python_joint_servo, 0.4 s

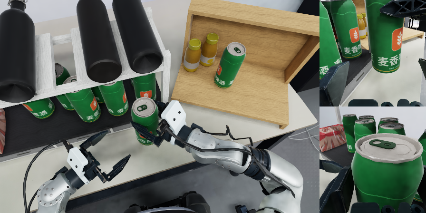R joints -46 -51 37 -30 72 24 -17, 323 9 206, 68 73 -8, 73 -68 -1, 66. L joints -2 30 14 -33 -32 35 -49, 272 88 151, 57 -82 -4, -82 -57 -1, 85. Camera 64 9 681, 49 -8 -87, -16 -99 0
right.servo_j([-0.804, -0.883, 0.652, -0.521, 1.255, 0.415, -0.298])
right.gripper.move(0.066)
left.servo_j([-0.038, 0.531, 0.247, -0.582, -0.560, 0.615, -0.863])
left.gripper.move(0.085)

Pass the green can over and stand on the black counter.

right.servo_j([-0.851, -0.834, 0.663, -0.515, 1.243, 0.414, -0.291])
right.gripper.move(0.052)
left.servo_j([-0.025, 0.527, 0.248, -0.575, -0.567, 0.623, -0.865])
left.gripper.move(0.086)
